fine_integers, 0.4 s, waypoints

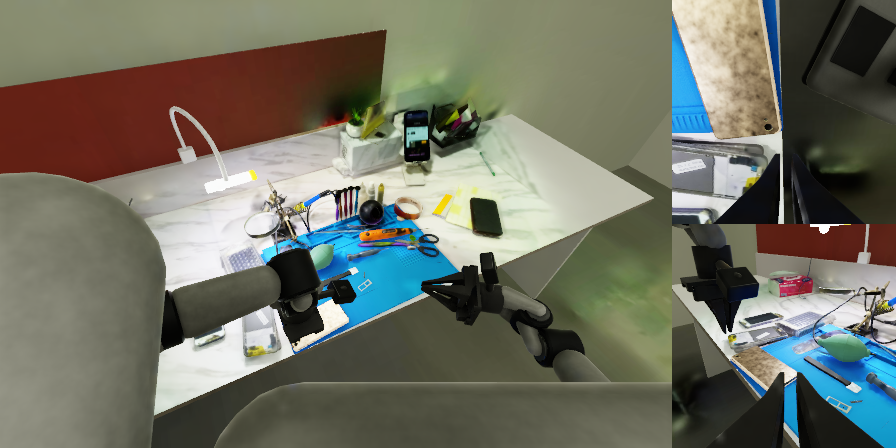R 433 -122 161, 22 98 -1, 98 -22 0, 7. L 370 127 96, 2 -3 -100, -92 -40 -1, 7. Base. Camera 63 59 721, 70 0 -72, 0 -100 0
43264,-12190,16064,-13724,-11019,-13656,720,37024,12659,9598,26209,-17124,516,694,0,0,0

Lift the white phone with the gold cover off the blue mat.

43265,-12191,16069,-13730,-11023,-13668,836,37011,12646,9585,26203,-17138,520,714,1597,-1204,183
